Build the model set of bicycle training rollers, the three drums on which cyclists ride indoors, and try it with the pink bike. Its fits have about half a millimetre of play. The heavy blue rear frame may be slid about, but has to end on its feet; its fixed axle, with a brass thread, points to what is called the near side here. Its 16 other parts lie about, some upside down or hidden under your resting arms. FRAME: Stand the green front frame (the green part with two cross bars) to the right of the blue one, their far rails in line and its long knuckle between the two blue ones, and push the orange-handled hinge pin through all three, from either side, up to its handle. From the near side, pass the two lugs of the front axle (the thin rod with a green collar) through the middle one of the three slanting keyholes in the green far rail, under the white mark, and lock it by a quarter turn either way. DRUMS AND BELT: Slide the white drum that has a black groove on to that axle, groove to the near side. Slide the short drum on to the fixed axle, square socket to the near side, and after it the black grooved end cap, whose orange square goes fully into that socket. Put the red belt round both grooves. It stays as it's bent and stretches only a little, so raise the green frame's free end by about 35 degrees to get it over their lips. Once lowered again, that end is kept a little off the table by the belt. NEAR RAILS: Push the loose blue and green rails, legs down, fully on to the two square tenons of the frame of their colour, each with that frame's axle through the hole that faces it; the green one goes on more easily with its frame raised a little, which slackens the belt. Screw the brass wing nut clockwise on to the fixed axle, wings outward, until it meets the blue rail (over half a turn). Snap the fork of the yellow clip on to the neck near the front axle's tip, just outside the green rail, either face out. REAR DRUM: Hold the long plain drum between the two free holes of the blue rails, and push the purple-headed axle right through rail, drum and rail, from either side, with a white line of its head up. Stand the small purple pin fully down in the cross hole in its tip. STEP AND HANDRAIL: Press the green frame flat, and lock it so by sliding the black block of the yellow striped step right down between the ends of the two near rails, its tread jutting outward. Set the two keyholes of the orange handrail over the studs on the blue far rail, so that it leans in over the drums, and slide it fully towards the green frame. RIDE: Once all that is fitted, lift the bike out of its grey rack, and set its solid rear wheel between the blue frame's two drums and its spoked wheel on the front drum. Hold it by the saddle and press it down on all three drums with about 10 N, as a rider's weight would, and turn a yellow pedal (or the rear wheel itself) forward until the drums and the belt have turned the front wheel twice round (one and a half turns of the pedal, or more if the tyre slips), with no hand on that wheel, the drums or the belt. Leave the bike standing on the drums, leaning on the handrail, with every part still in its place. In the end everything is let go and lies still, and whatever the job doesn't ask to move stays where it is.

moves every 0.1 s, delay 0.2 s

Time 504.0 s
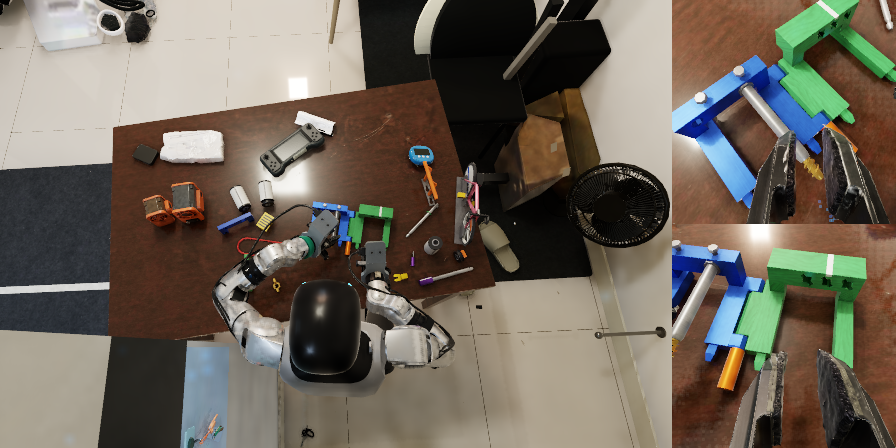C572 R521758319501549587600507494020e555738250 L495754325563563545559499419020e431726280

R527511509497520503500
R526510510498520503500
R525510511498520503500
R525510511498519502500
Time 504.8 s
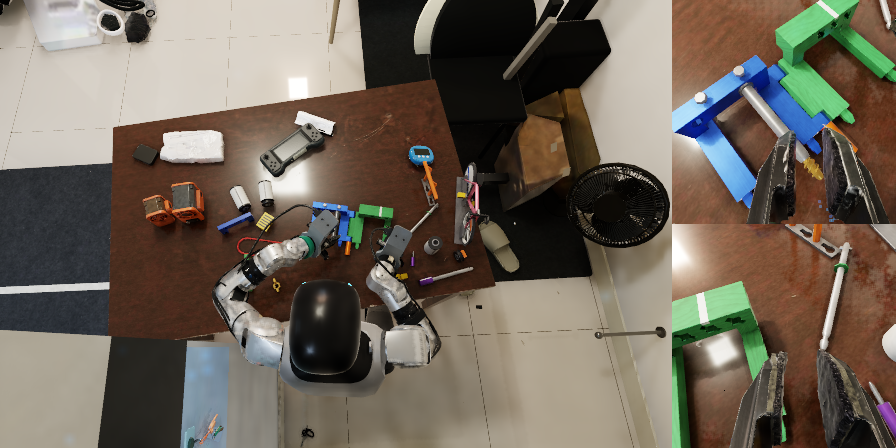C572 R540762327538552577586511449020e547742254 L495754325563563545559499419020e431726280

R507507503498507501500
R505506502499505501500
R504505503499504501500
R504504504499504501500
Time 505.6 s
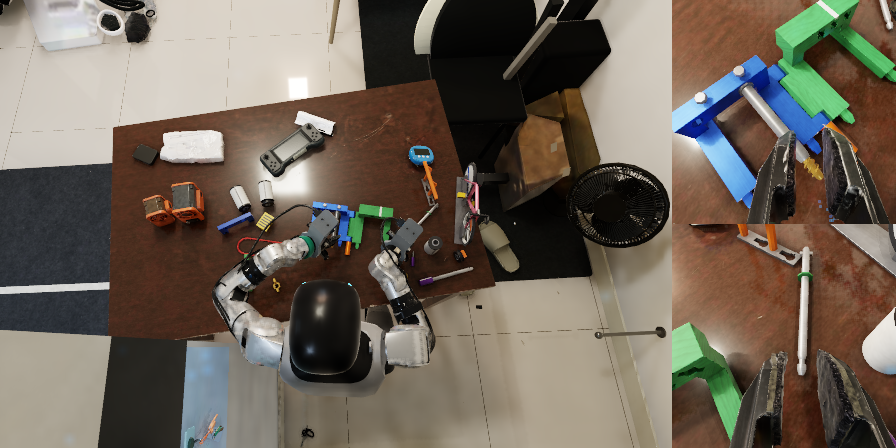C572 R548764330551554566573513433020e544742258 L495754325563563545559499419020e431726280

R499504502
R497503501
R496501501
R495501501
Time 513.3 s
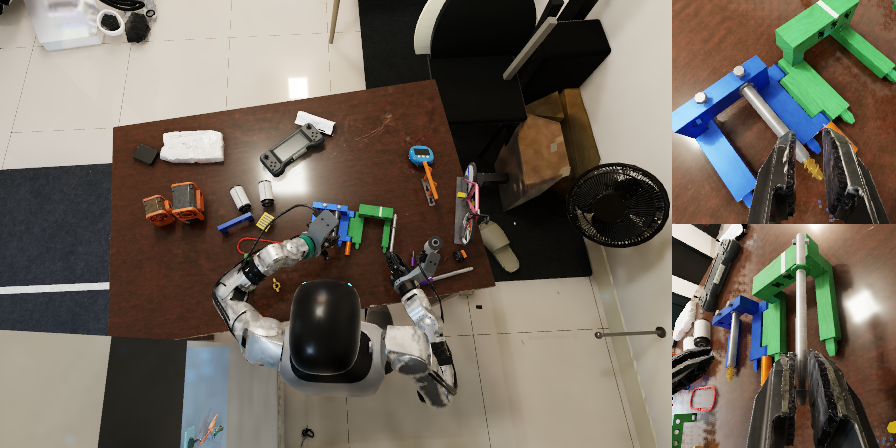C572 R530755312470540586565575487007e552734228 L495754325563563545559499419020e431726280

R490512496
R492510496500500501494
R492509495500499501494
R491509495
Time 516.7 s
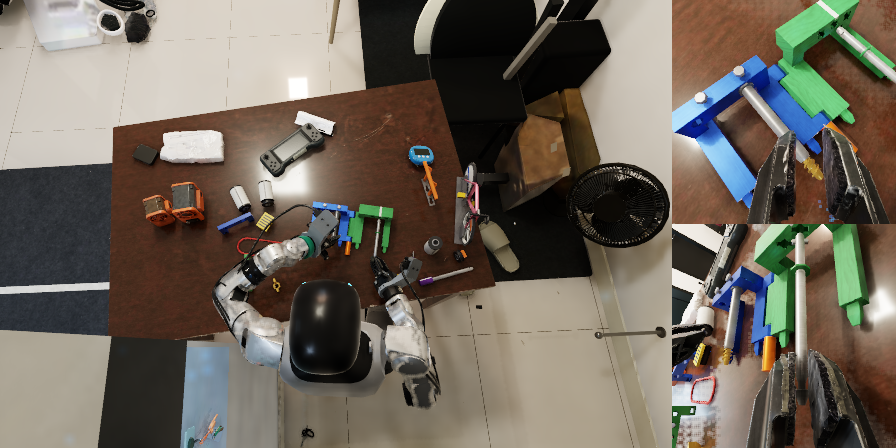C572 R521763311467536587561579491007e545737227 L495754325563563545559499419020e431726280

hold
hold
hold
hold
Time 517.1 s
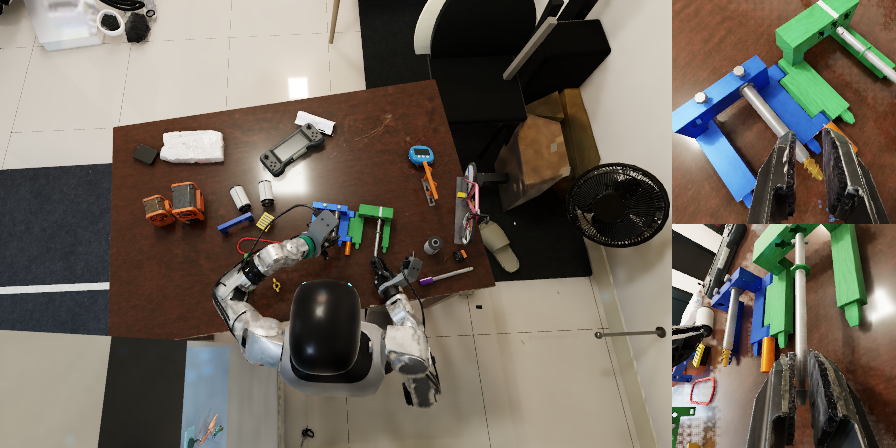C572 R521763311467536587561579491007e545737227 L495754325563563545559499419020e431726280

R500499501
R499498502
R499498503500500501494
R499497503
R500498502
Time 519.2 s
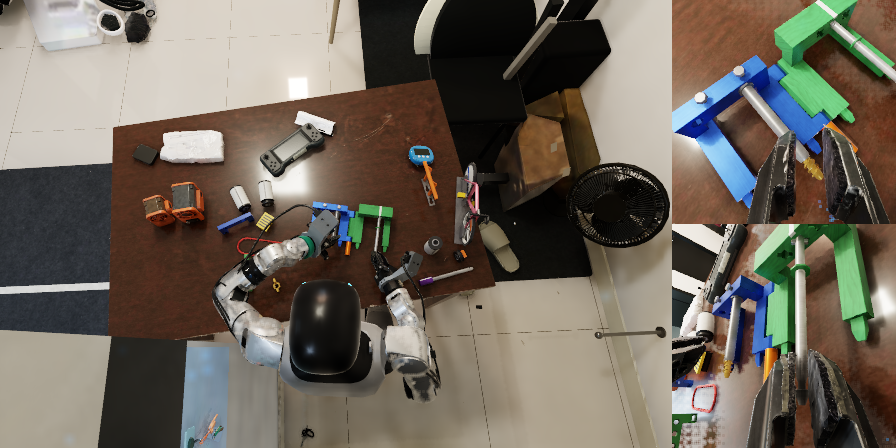C572 R522763315467536587560579490007e545738230 L495754325563563545559499419020e431726280

R501499503
hold
hold
hold
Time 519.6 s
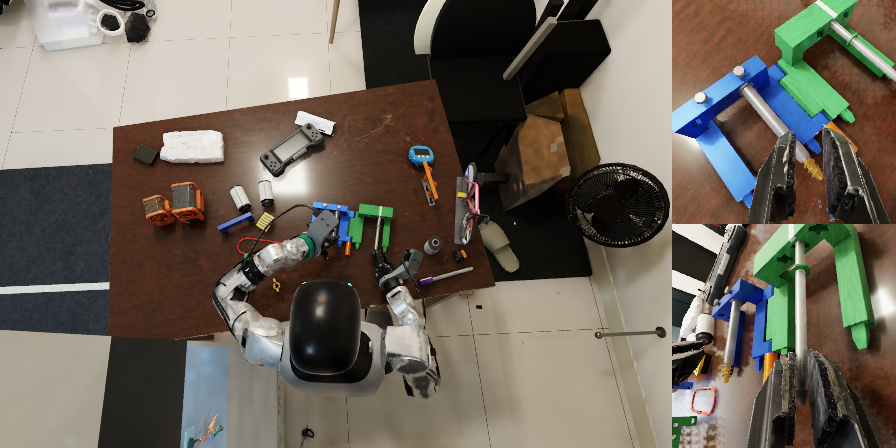C572 R522763316467536587560579490007e546739231 L495754325563563545559499419020e431726280

R501500504501500500505
R501499508
R502499510
R502499509
R502500509
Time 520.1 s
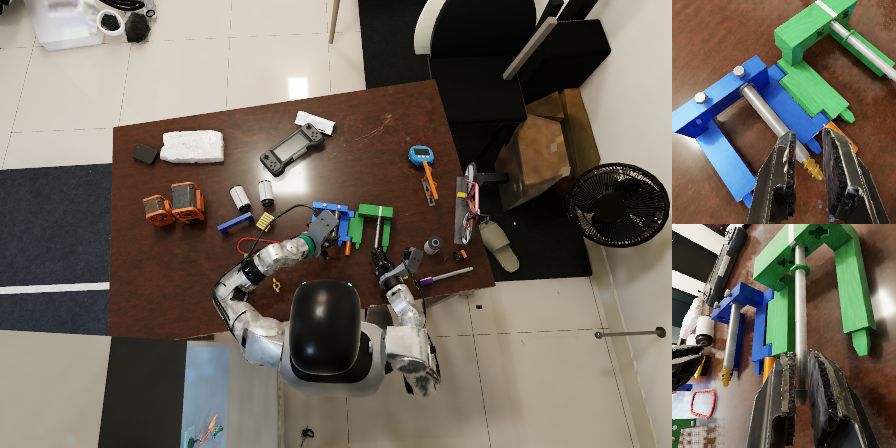C572 R522762318466536587560579491007e546739233 L495754325563563545559499419020e431726280

R502500509
R502500506
R502500505
R502499506
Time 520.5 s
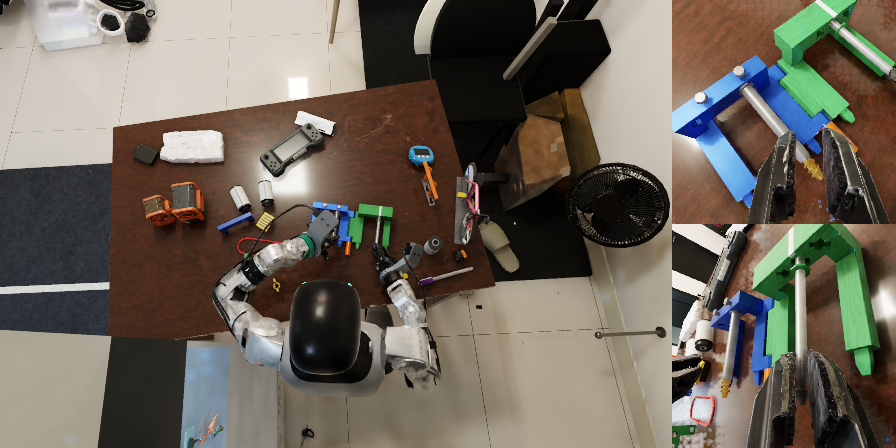C572 R523763321466536587560579491007e546740236 L495754325563563545559499419020e431726280

R502499508
R502499508
R502499505
R501499503
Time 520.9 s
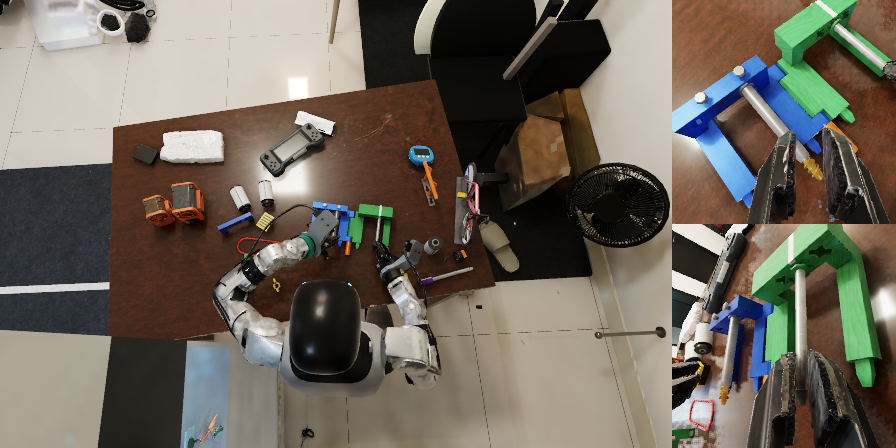C572 R523763322466536587560579491007e547740237 L495754325563563545559499419020e431726280

R501499502
R501499502
R501499502
R501499502
R501499502
R501499501
hold
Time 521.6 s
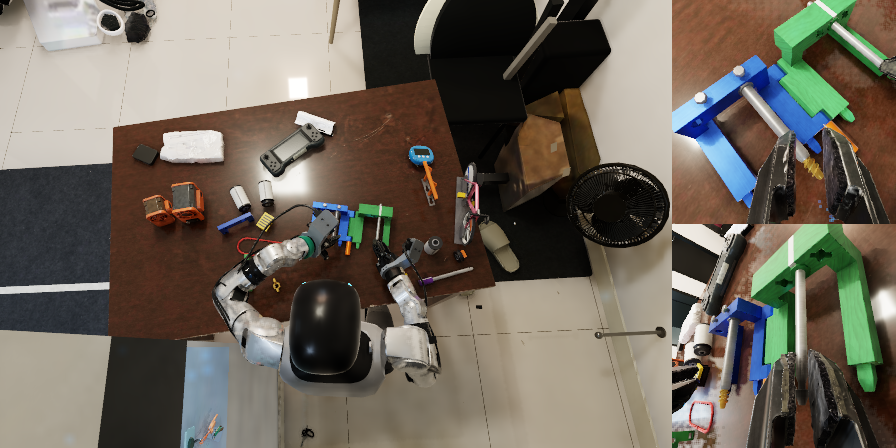C572 R523763323466536587560579491007e547741238 L495754325563563545559499419020e431726280

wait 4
R501499501500500493490 L497499502
R501500500499499485493 L493497504
R501500499498499479494 L491495506
R501500499498500477494 L490494507
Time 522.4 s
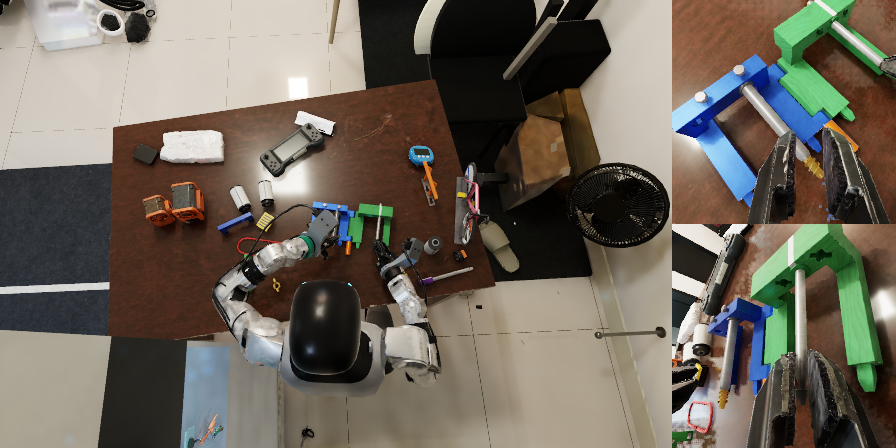C572 R523763323468539586565575490007e547741239 L494754326563564545559499419020e431726280

R500500499498500477494 L490494507
R500500499498500477494 L490494507
R500500499497500477494 L490494507
R500500499497500477494 L489494508
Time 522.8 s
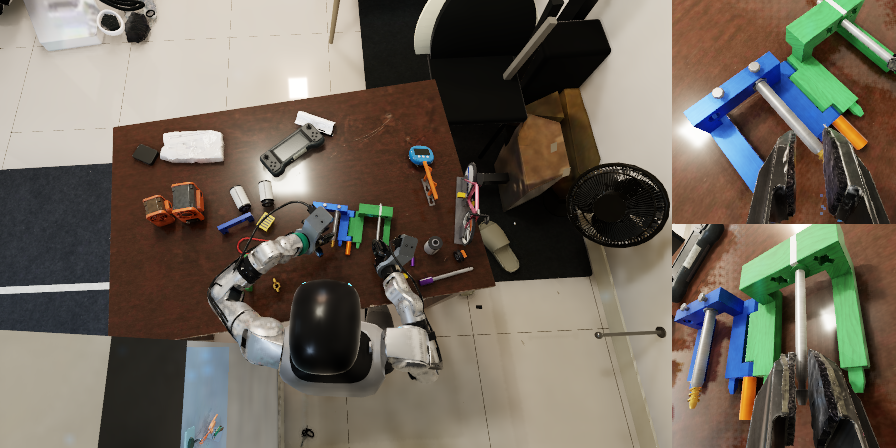C572 R523763323478547585580558489007e548741241 L491753327563564544559498419020e429724280

R500500499498500478494 L489494508
R500500498498500480494 L491494507
R500500498499500483494 L493495506
R500500499498500482494 L495496505
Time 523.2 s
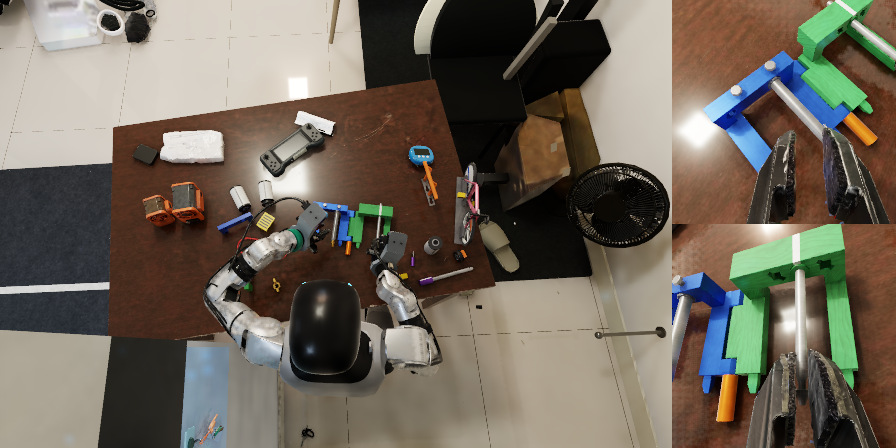C572 R523763323492555583593533487007e548741245 L487751329563564544559498419020e427722280

R499500499498500480494 L497497504
R499500499498500478494 L498498503
R500500498498500477494 L498498503
R500501498498500477494 L498498503
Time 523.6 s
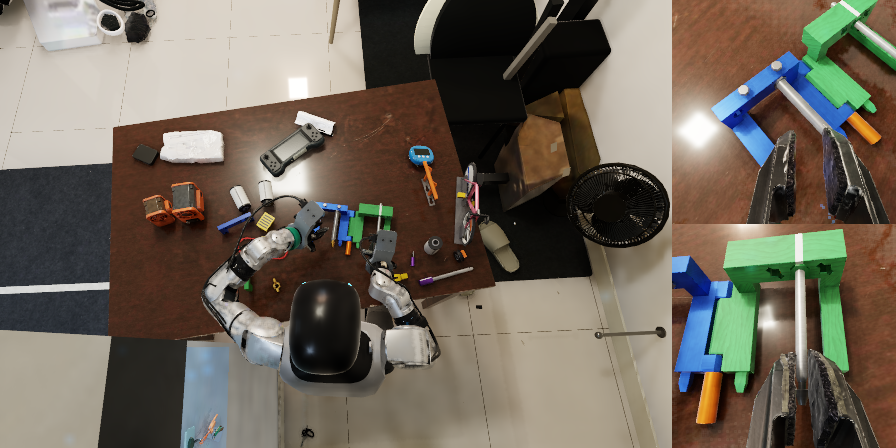C572 R523763323505558582598512486007e546742250 L486751330563564544559498419020e427721280

R500502498497500477494 L498498502
R500502498497500476494 L498498503
R501501498497500476494 L498498502
R501501498497500476494 L499498502
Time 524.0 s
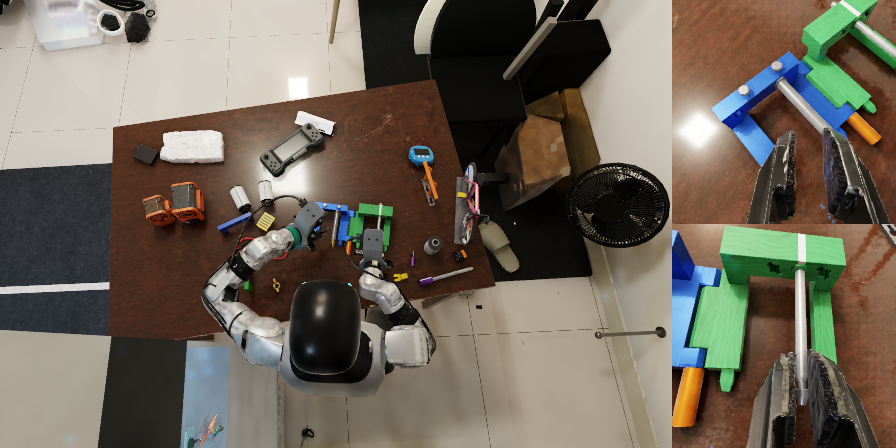C572 R523763323520557580598486486007e543743255 L486751330563563544559498419020e427721280

R501501498497500476494 L499498502
R500501499497500475494 L499498502
R500501499497500475494 L499498502
R501501499498500476494 L499498502
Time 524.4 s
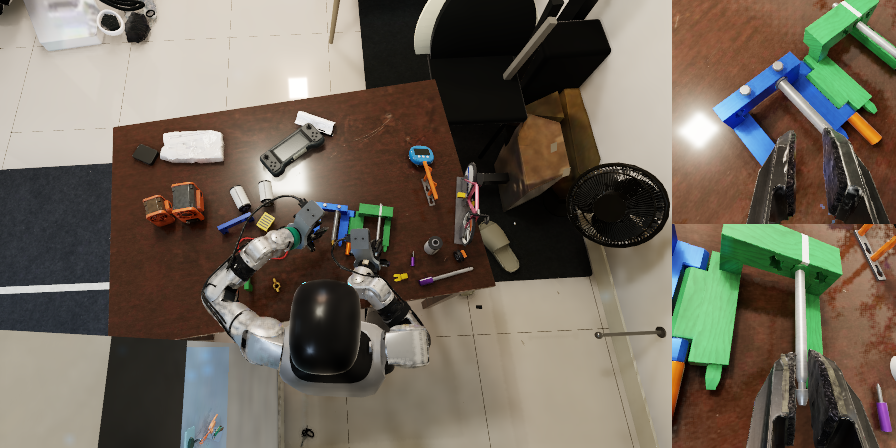C572 R524763323533554578592464487007e539743258 L486751330563563544559498419020e427721280

R501501498498499476494e481501501
R501500497498499483494e484502496
R501500497499500490494
R501500497499499496494
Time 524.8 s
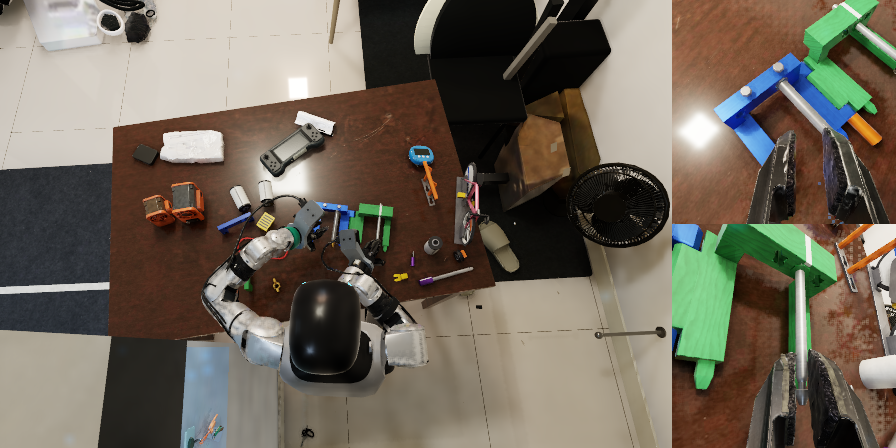C572 R524763323545546576580442488007e534743261 L486750330563563545559498419020e427721280

R500500496
R500500496
R499500497e495501495
R500500497e495501495
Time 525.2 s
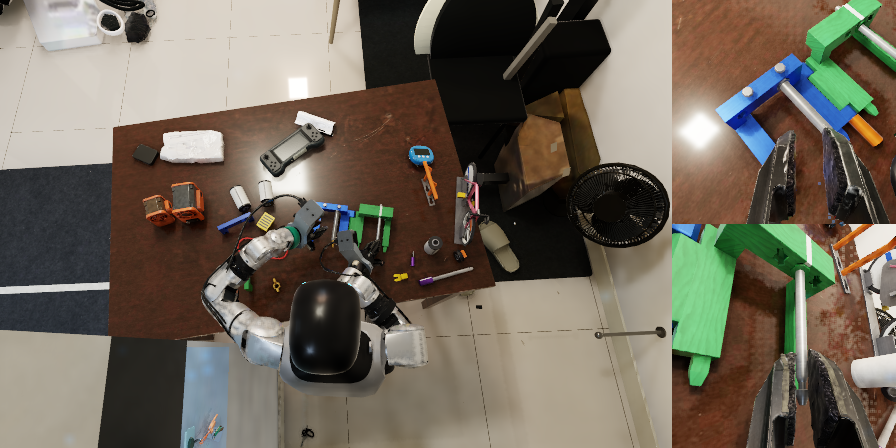C572 R524763323547545576578438488007e532744260 L486750330563563545559498419020e427721280

R500500498
R500500498
R499500498
R499500498
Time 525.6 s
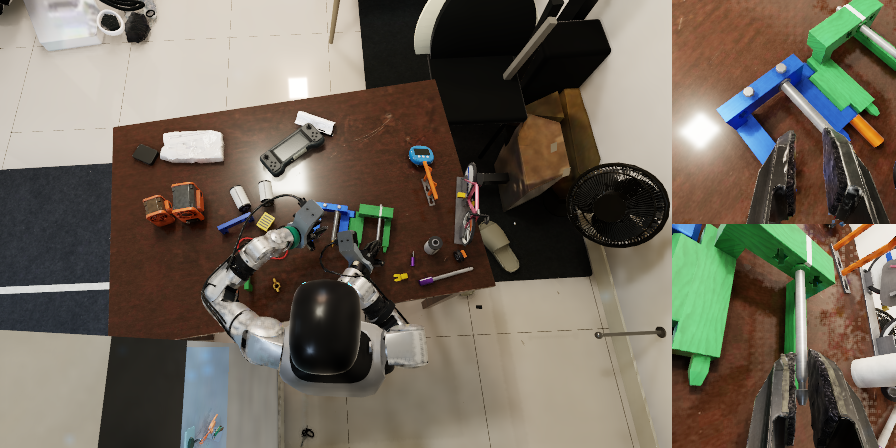C572 R524763323547545576578438489007e531744259 L486750331563563545559499419020e427721280

R499500498
R499500498
R499500498
R500501498
R500501498
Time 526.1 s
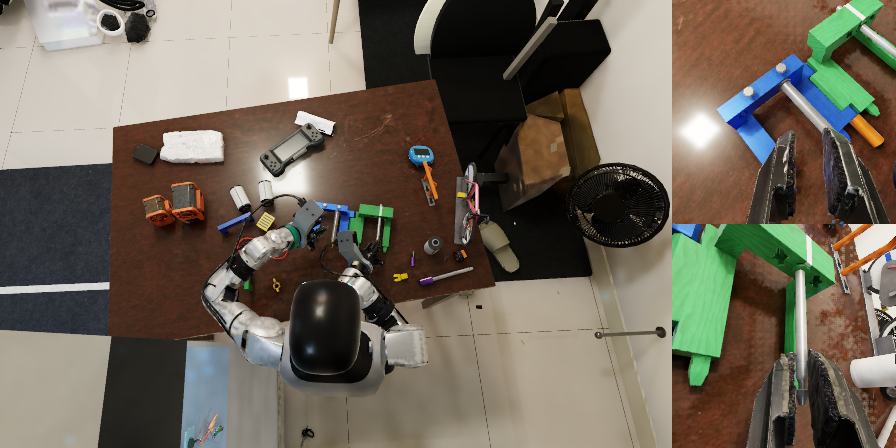C572 R524763322547545576577438489007e531744259 L486750331563563545559499419020e427721280

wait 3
R501500499500500499540
R500500499500500499540
R499500500500500500540
R499500500500500500520
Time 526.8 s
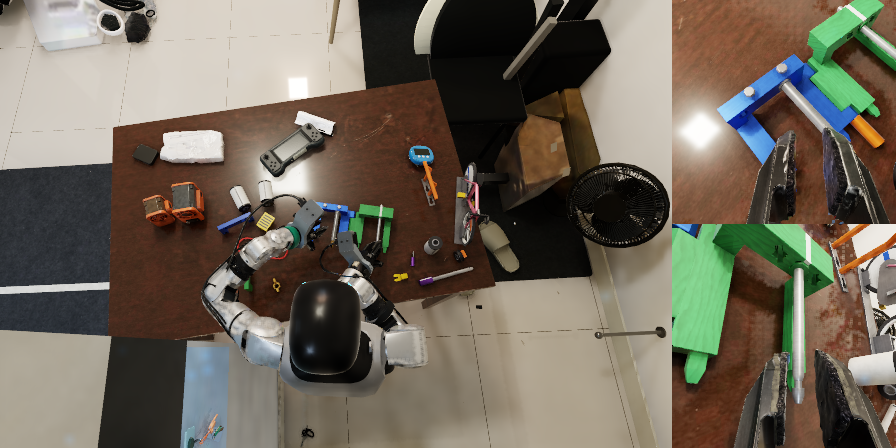C572 R524763322548544576576437489036e531744258 L486750331563563545559499419020e427721280

R499500501500500501506
R498500501
R498500501
R497500501
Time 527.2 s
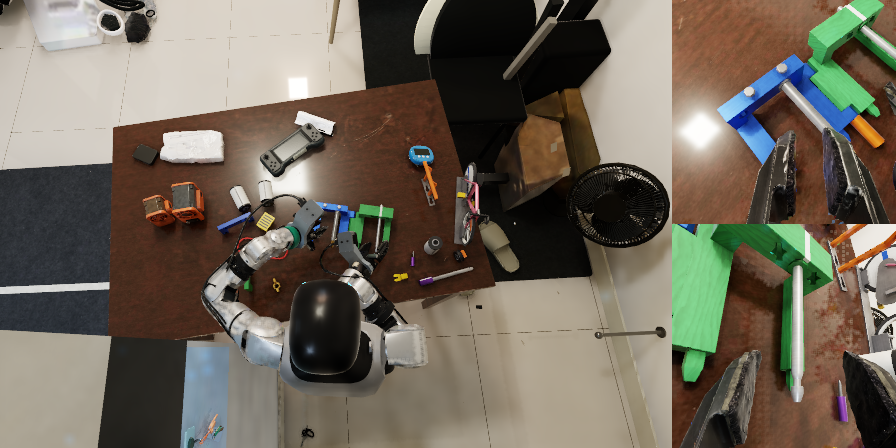C572 R524764322548544575576436489056e531744258 L486750331563563545559499419020e427721280

R497499501
R498499501
R493495493
R493495493e496501495 Le500500501
R490490488
R493485488504497502500
R495480488507494505500
R507479502512490507500
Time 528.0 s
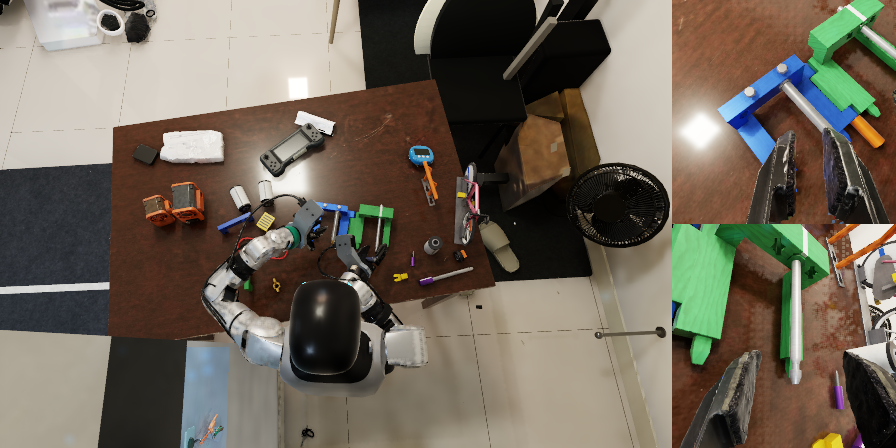C572 R522761317548544575576436488056e532744256 L486750331563563545559499419020e427721280

R515481513514488510500
R520484519514487513500e552489496
R520484519514486516500
R528485516511487517500
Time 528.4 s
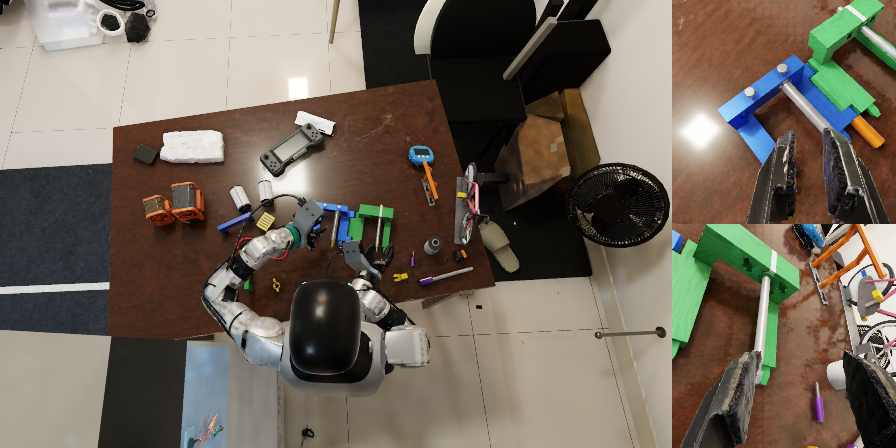C572 R528756319538536585580441489056e541743253 L486750331563563545559499419020e427721280

R532483514509488519500
R521487510506492516500
R522488506502493516500
R529492501497492516500
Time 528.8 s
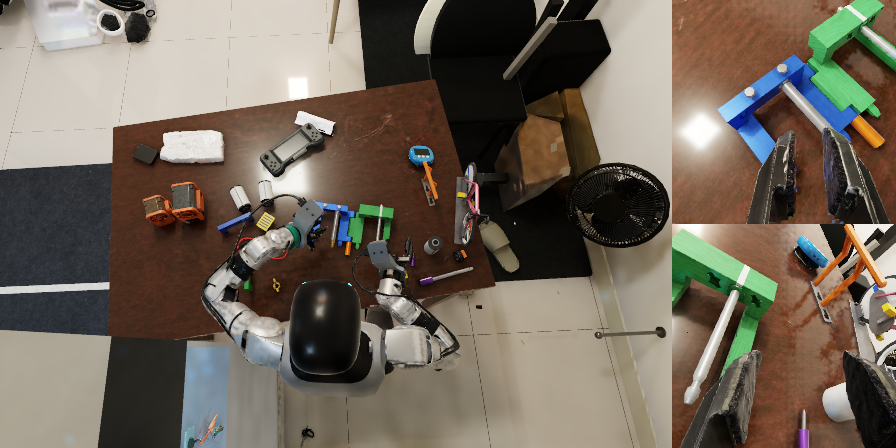C572 R538754322520533592589455497056e559735247 L486750331563563545559499419020e427721280

R527493500497494512500
R525491500497495513500
R529494497494495514500
R525494498495497510500
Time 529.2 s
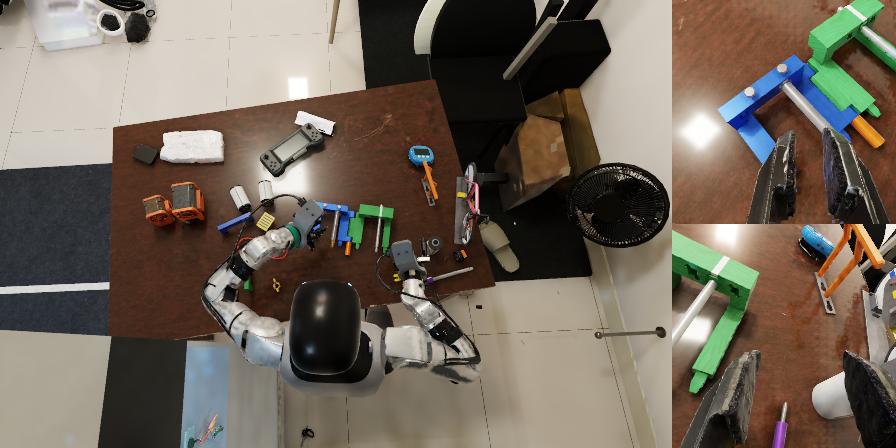C572 R546753321506540592595470507056e567726241 L486750331563563545559499419020e427721280

R523491500496497510500
R521493498495496509500
R526495497494497509500
R517493501498499506500
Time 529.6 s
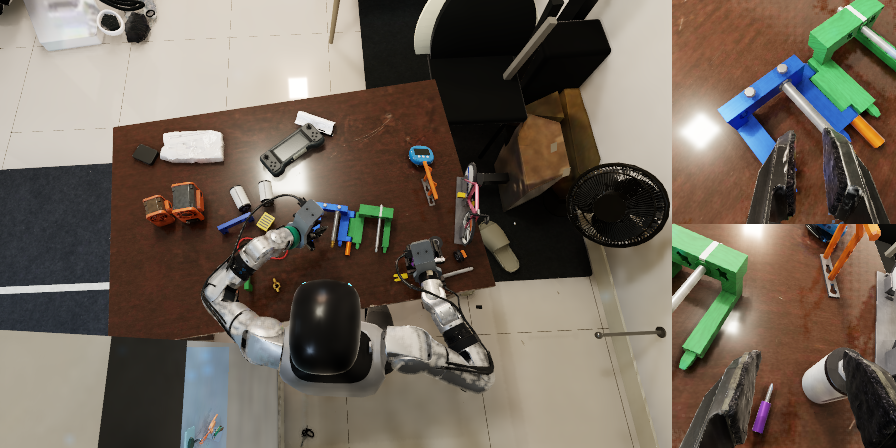C572 R555755317495551586598484515056e570718237 L486750331563563545559499419020e427721280

R515491502499499505500
R514492501499498504500
R516493500498499504500
R514492502499499504500
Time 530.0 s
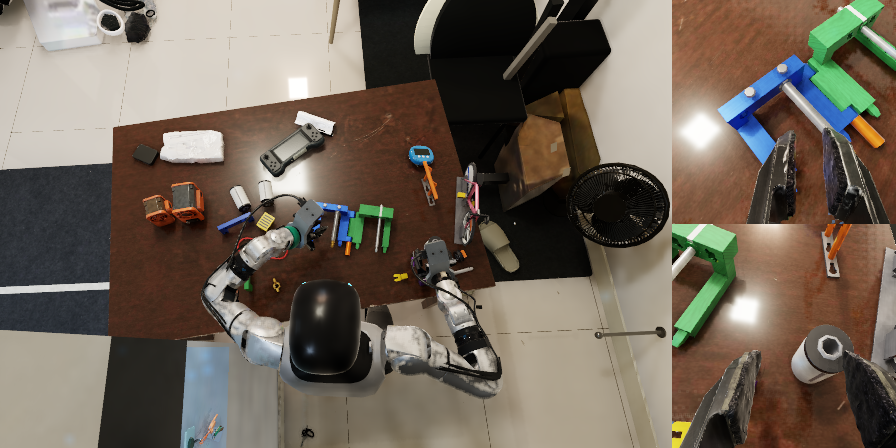C572 R559756315489556582598492519056e572714235 L486750331563563545559499419020e427721280

R513493502499499504500
R513493502500499503500
R513493502500499503500
R512492502500500502500
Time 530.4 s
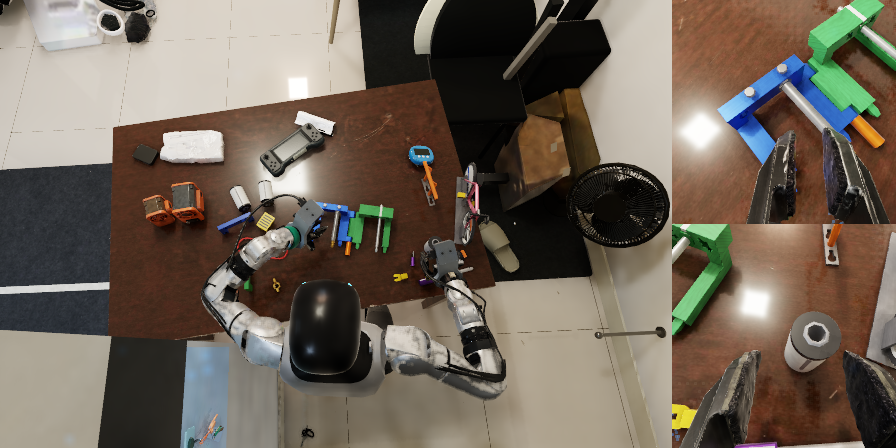C572 R562756314485558580598498521056e573712235 L486750331563563545559499419020e427721280

R509491504
R506491505
R505492505
R505491505
